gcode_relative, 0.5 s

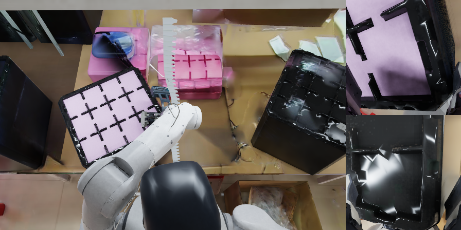R 320 -642 335, 67 -1 -74, -46 -79 -40, 110. L 401 78 291, 35 43 -83, 17 -90 -39, 111. Camera -5 -4 1216, 42 1 -91, 0 -100 -1

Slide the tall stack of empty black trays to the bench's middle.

T1 G91 G1 X-3.2 Y11.3 Z0.3 A-0.1 B-0.3 C-1.0 S107.0
T2 G91 G1 X-9.4 Y6.0 Z0.6 A0.3 B0.1 C-1.0 S107.0
